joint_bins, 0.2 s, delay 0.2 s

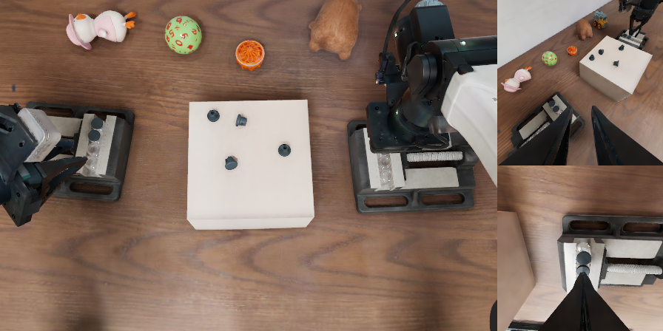R joints 7 113 86 -62 0 2, 370 -206 86, 2 0 -100, 8 -100 0, 0. L joints 18 74 55 -46 48 58, 302 226 203, 52 -59 -62, -75 -66 0, 26. Camera 151 -2 712, 27 1 -96, 3 -100 -1

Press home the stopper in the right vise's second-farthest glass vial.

128 127 124 132 128 128 0 128 128 128 128 128 128 76
